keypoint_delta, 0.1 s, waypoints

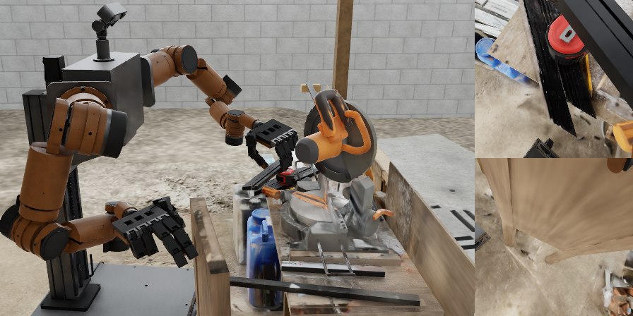R -151 736 1247, 54 84 -5, 10 -1 99, 150, tips -94 -46 167, -184 -207 115, -161 -231 111, -37 -90 43, -19 -109 35. L 147 766 1982, 1 100 0, 96 -1 -27, 37, tips -97 74 149, -105 126 146, -72 132 147, -36 90 44, -18 109 36. Camera 902, 0 34 94, 100 0 0

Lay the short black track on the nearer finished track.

Ri501500501m501501501r500500499 L492504524495500499505500501t500500500i500500500m500500500r499501499l500500499
